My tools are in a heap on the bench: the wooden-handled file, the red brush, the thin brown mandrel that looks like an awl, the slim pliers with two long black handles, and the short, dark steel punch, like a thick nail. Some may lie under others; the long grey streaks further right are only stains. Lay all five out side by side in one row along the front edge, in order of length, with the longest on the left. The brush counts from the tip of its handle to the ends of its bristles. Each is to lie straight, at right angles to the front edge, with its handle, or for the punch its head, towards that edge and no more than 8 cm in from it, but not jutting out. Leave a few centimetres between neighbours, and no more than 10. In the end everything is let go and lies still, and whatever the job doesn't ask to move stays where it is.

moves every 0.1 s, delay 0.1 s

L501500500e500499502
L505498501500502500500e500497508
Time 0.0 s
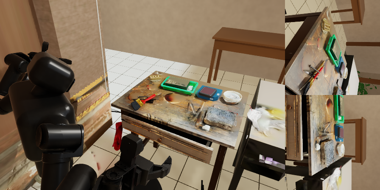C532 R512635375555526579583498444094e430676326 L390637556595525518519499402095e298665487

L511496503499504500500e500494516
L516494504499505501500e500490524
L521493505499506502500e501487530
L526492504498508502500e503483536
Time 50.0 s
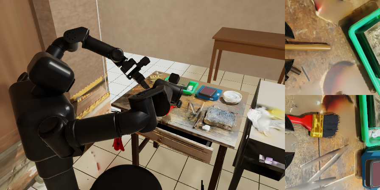C532 R548675500538572558584500446032e499608389 L507676548548583529551500414031e401589529

hold
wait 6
L503506502
L506510504
L507513504
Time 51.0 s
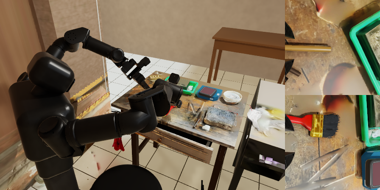C532 R548675500538572558584500446032e499608389 L507677549547583529553500415031e402590529

L507512505500501500500
L507512505e505516505
L506513505500501500500e505517506
L507513503
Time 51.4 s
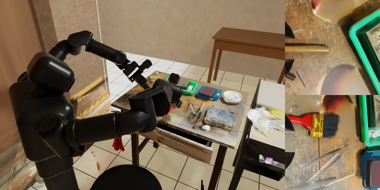C532 R548675500538572558584500446032e499608389 L510682552547583529552501414031e405594529

L508512504500502500500
L506508503
L502509502
L501512501
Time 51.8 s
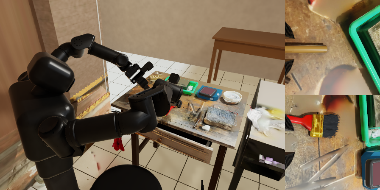C532 R548675500538572558584500446032e499608389 L513686553548583528550500414031e408599529

L501513500
L500511500
L500506500e499509505
L500504500e498508505
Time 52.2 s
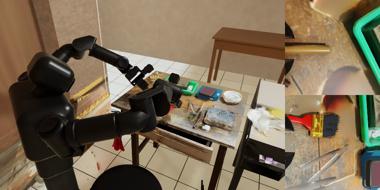C532 R548675500538572558584500446032e499608389 L513690553548583528550501413031e409601530

L501501499499500500469
L501500499499500500469
L500500499500500500479
L500500499500500500487
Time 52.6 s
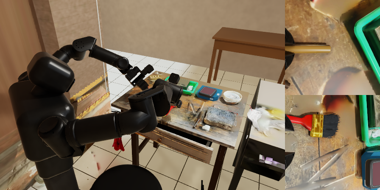C532 R548675500538572558584500446032e499608389 L513691553548583528550501414014e408603531

L500500499500500500487
L500500499499500500487
L500492498
L500484499
L502471500500503499490
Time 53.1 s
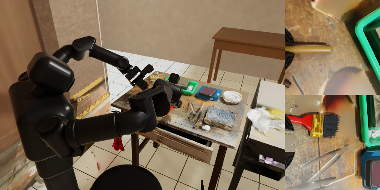C532 R548675500538572558584500446032e499608389 L513690553547584528550500414014e408602531

L502462501501506499490
L502472502501504498490
L503488501
hold
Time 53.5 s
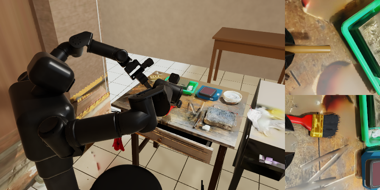C532 R548675500538572558584500446032e499608389 L513680553549583526546500411014e406597530

hold
hold
L502499498e500499499
L506499495501505498490e501499499
L511498490502510496490e500497498
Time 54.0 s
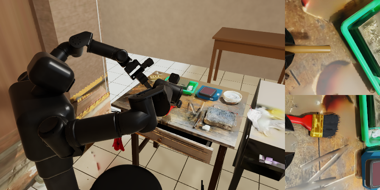C532 R548675500538572558584500446032e499608389 L514680553550583525545500410014e406597530

L513498485503515495490e500496498
L516497478503520495490e501495496
L514498471503523495490e501494496
L510499464503526496490e500493496
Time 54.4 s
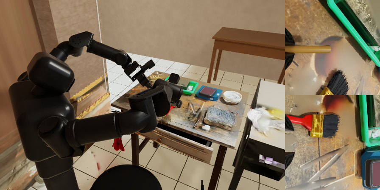C532 R548675500538572558584500446032e499608389 L520679545561578514521501402014e406596529

L502503458502529498490e500493496
L495505455502530500490e500493495
L486509456502529503490e500493495
L480510457501528504490e500493495
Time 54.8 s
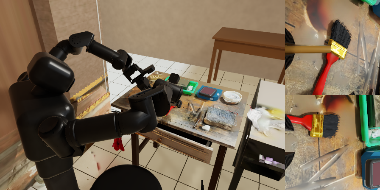C532 R548675500538572558584500446032e499608389 L520681526563576488478503402014e407593527

L476510463501526505490e500494496
L475510471501521505490e500495497
L479507479500515505490e500496498
L486504488500509503490e500498498
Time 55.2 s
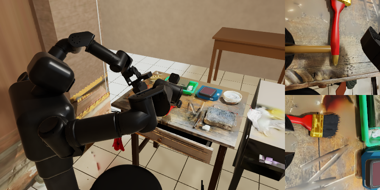C532 R548675500538572558584500446032e499608389 L511685512550581468446501416014e407591526

L496501497501504501490e500499499
hold
hold
hold
